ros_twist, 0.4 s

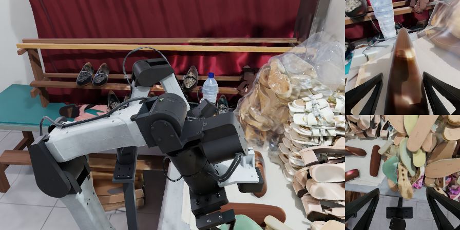R 269 -268 305, 45 2 -89, 0 -100 -3, 98. L 350 450 38, 36 77 -52, 90 -44 -3, 81. Camera 159 -651 763, 2 85 -52, 100 -3 0

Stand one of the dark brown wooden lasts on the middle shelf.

right_twist: {linear: {x: 0.000, y: 0.000, z: 0.000}, angular: {x: 0.00, y: 0.00, z: 0.00}}
right_gripper: {position: 0.098}
left_twist: {linear: {x: 0.002, y: -0.001, z: -0.002}, angular: {x: -0.01, y: 0.00, z: -0.01}}
left_gripper: {position: 0.024}
